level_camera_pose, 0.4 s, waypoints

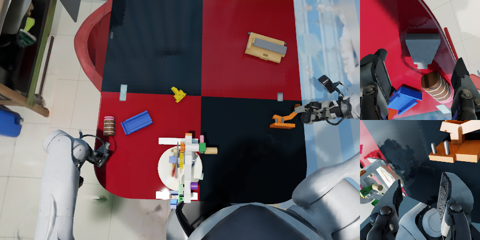R 451 846 218, -58 81 9, 75 58 -33, 44. L -342 926 70, 0 100 -1, -87 1 50, 74. Camera 994, 0 97 22, 100 0 0
R613711305442581509575558467044 L414732267500600499413501550074

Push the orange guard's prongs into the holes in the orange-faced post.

R626726298435576505552549430049
